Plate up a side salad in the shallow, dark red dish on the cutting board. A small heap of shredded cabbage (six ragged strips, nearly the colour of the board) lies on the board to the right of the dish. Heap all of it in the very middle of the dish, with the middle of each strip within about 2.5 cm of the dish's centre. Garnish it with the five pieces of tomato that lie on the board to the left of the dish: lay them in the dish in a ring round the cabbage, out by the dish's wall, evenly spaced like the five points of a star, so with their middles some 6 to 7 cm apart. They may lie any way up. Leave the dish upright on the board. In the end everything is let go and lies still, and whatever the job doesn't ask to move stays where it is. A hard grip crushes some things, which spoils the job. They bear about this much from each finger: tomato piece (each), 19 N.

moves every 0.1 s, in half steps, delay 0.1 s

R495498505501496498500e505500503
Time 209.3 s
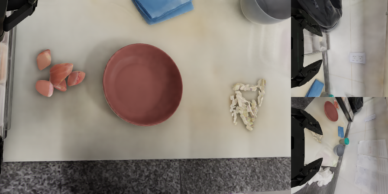C567 R654631292463558573589500545095e631610178 L483633335506528596600502493095e483624188

R482494517501484489500e519498509
R463492531503468481500e539496521
R441492543505452472500e554492531
R425498545505438464500e567488542
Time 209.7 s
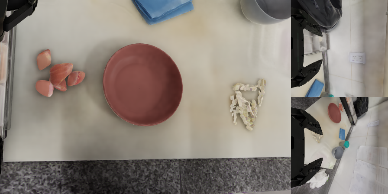C567 R649630296458561568581491558095e635609181 L483633335506528596600502493095e483624188

R413506538504428455500e578482551
R413518522500420448500e582474556
R418534502497414445500e583466562
R434546485494412441500e580460565
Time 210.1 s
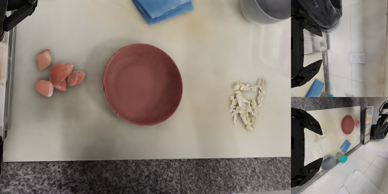C567 R633632301451575544534470589095e650605191 L483633335506528596600502493095e483624188

R456558468489414439500e574454567
R483558459488418439500e567450565
R506556455486426442500e558448559
R526548458488434447500e547450551
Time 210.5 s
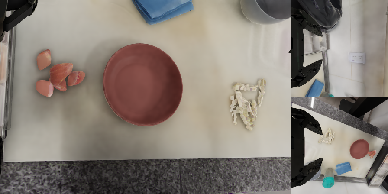C567 R626644294472595514465477591095e664596203 L483633335506528596600502493095e483624188

R535538461488444456500e536456542
R536526472491460465500e525466532
R525514485494476479500e516480521
R511504495497492490500e507492511
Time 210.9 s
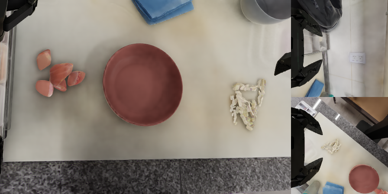C567 R632651287497600501432497573095e671589210 L483633335506528596600502493095e483624188

R504500499
hold
hold
hold
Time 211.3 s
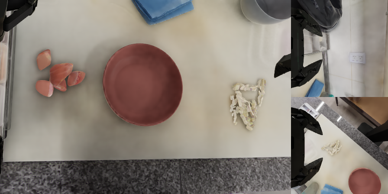C567 R633651287500600500431500572095e671588211 L483633335506528596600502493095e483624188

R497508505500510500460
R495518512500520500460
R487532520499538502460e504498522
R481544528499552502461e501502533
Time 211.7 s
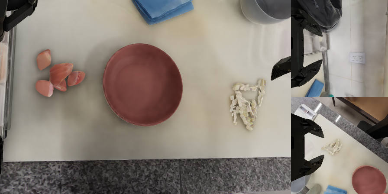C567 R632654289500600500440500580067e670590212 L483633335506528596600502493095e483624188

R483548529499554498477
R477546531500554500486
R476536525501544502495e480532532
R479524522501530504500e492512531
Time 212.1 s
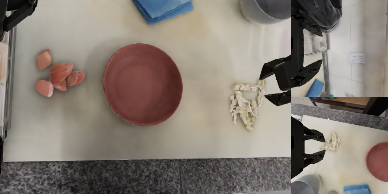C567 R629663294500600499476501597037e667595217 L483633335506528596600502493095e483624188

R495508512500512500500
R498502507
hold
hold
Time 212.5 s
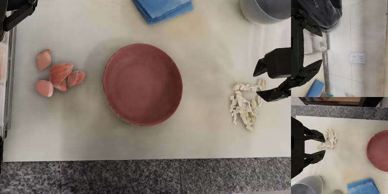C567 R628665296500600499484500599037e666596221 L483633335506528596600502493095e483624188

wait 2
R500504500
R500508500
R500508500
R500508500e515478510
R500508500e518472514
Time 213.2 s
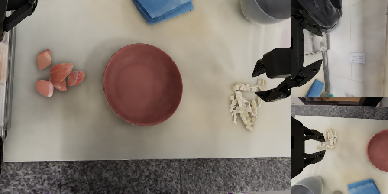C567 R628667296499600499485501599037e666596221 L483633335506528596600502493095e483624188

R504502501
R501502502
R499506502
R500508500e508486508
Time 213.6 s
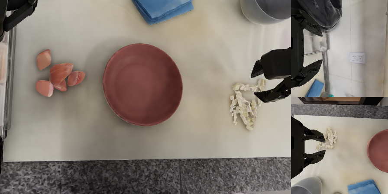C567 R628668296500600499485501599037e668593223 L483633335506528596600502493095e483624188

R500508500e511482509
R502506501
hold
R500504500
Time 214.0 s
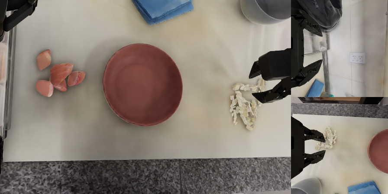C567 R628670296500600499485501599037e669591224 L483633335506528596600502493095e483624188

R501506502
R500508500
R500510500e506490507
R500508500e506490507
